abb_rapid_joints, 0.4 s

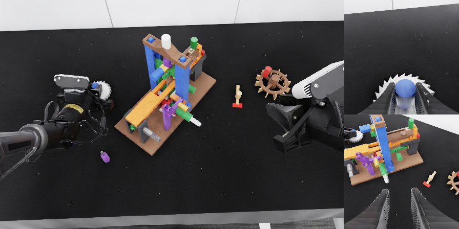R joints 28 50 -61 0 54 -1, 225 -178 295, 68 40 -62, 50 -86 -2, 22. L joints -14 106 -42 -5 -31 4, 446 209 37, 85 -16 -50, -19 -98 -1, 20. Camera 2 -3 704, 47 0 -88, -4 -100 -2
T_ROB_R: MoveAbsJ [27.6,49.7,-61.2,0.5,53.8,-0.8], vmax, fine, tool0;
T_ROB_R: g_MoveTo 22.1;
T_ROB_L: MoveAbsJ [-14.3,105.9,-42.4,-5.3,-31.1,4.2], vmax, fine, tool0;
T_ROB_L: g_MoveTo 20.1;

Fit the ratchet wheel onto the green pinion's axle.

T_ROB_R: MoveAbsJ [27.6,49.6,-61.1,0.5,53.8,-0.8], vmax, fine, tool0;
T_ROB_L: MoveAbsJ [-14.8,97.8,-42.1,-6.0,-26.7,9.3], vmax, fine, tool0;
T_ROB_L: g_MoveTo 0.0;
